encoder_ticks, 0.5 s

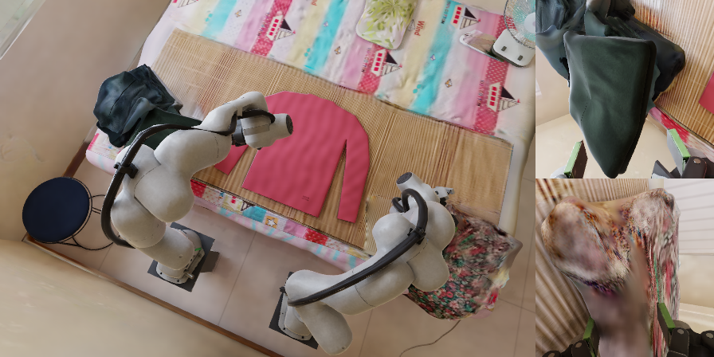R joints -33 47 7 -101 -87 118 53, 504 -746 38, -21 -84 -49, -12 -48 87, 65. L joints -7 12 -15 -122 44 89 -55, 441 294 228, -23 80 -55, 14 -53 -84, 88. Camera 70 -92 1338, 25 11 -96, 38 -92 -1
1671,2580,2127,903,1056,3396,2657,65,1968,2185,1872,658,2545,3062,1420,88

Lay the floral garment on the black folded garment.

1665,2582,2124,909,1054,3404,2650,20,1968,2185,1872,658,2545,3062,1420,87
